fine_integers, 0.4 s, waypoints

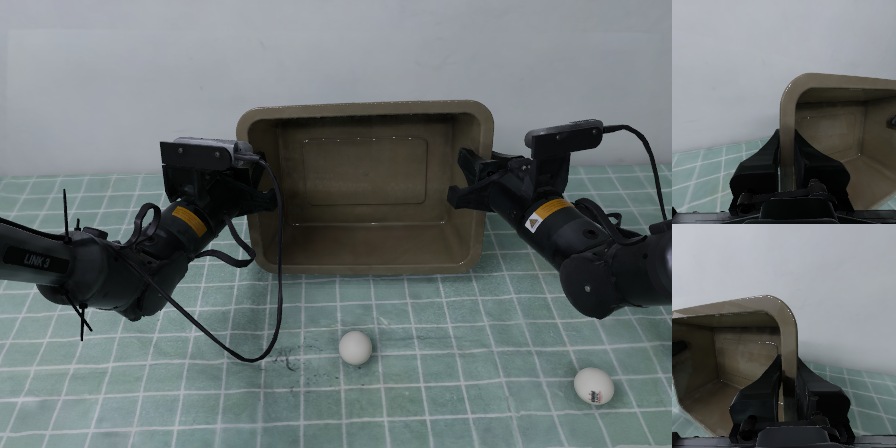R 475 -144 168, 93 34 -15, 33 -94 -10, 11. L 486 133 159, 91 -40 -10, -38 -91 17, 12. Camera 10 21 547, 68 1 -73, 0 -100 -2
47504,-14374,16847,-21647,-2704,-18258,1066,48590,13260,15915,20653,-2475,18042,1202

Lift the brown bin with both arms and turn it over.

47433,-14576,15406,-21655,-2463,-18555,0,48766,13977,16035,20095,-2877,19212,0
